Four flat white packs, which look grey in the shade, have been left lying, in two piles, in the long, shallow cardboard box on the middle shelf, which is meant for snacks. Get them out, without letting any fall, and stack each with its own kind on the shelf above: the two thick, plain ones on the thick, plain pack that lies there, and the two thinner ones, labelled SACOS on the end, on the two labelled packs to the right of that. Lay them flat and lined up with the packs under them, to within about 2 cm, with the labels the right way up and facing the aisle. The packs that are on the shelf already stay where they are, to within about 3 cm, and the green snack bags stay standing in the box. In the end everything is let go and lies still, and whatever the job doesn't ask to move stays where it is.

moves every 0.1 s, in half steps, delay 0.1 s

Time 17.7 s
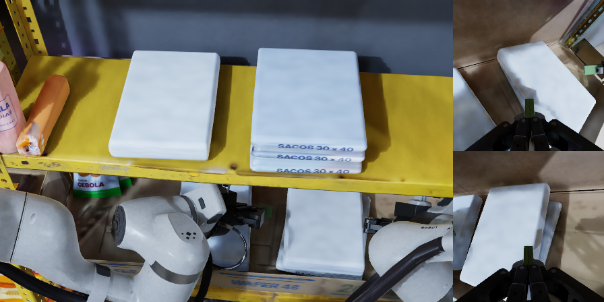C548 R569745426466567566593534513000e628634318 L520745435577548543563456436000e390671361

R517508525506496500500 L523508525500496500500e533506512
R509508516 L513502517e524494507
R505508510 L511498511
R498504502 L502502504
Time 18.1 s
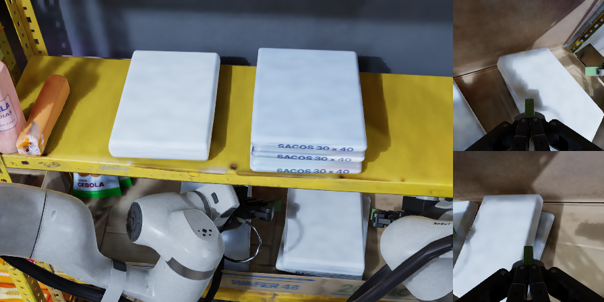C548 R572745430465565567593534516000e631638318 L524746438576548544564456437000e396672363

R496504498
R496506496
R496506496
R496504496
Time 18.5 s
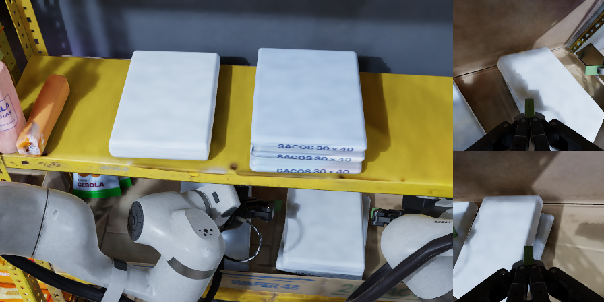C548 R572745430465565567593534516000e631638319 L523746438576548544564456437000e396672363

hold
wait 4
R500526498502500500500 L500524496
R500550494 L500548494
R498552496 L500552496
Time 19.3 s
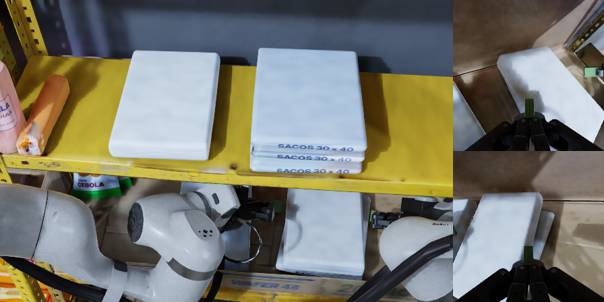C548 R571750429465565567593534516000e631641320 L523751437576548544564456437000e396674363

R500532504 L500534502
R490506509 L512508501
R476502505 L524502497
R464502506 L536500494
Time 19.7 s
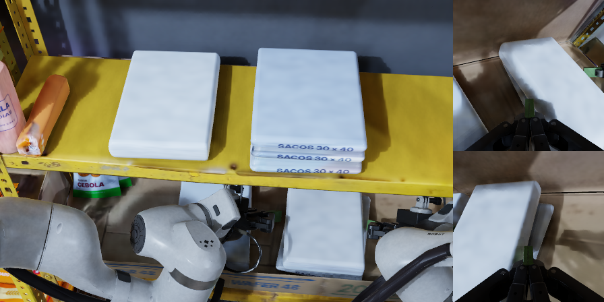C548 R569754429464565567593534517000e633646323 L525755437577547544563456437000e397680364

R464502508 L536502498
R470502506 L528502494
R470500502500494502500 L525502489
R500500500500500500500 L500500500500500500500
